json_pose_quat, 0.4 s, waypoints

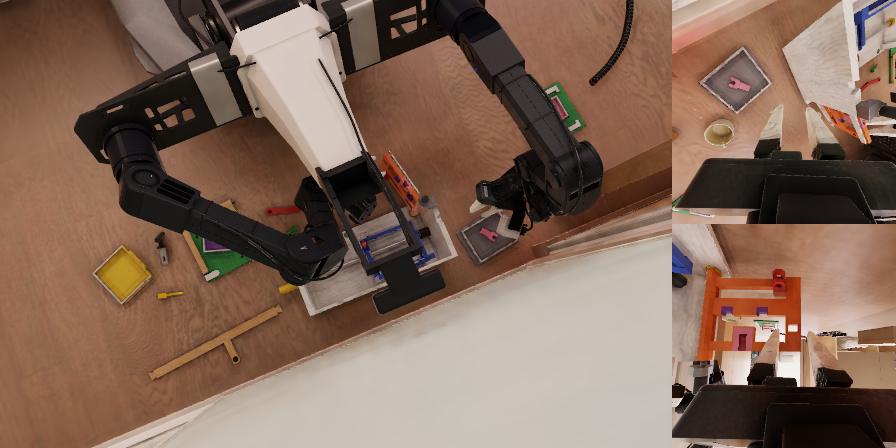R 64 115 140, -12 70 -70, -99 -16 0, 33. L 258 278 165, 10 -50 -86, -52 -77 38, 26. Camera 328 -115 1494, -13 6 -99, 42 91 0
{"right": {"position": [0.064, 0.115, 0.140], "rotation": [0.248, -0.702, 0.598, 0.295], "gripper": 0.033}, "left": {"position": [0.258, 0.278, 0.165], "rotation": [0.236, 0.933, -0.247, 0.115], "gripper": 0.026}}

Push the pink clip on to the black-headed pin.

{"right": {"gripper": 0.034}, "left": {"position": [0.273, 0.289, 0.133], "rotation": [0.158, 0.984, -0.057, 0.060]}}
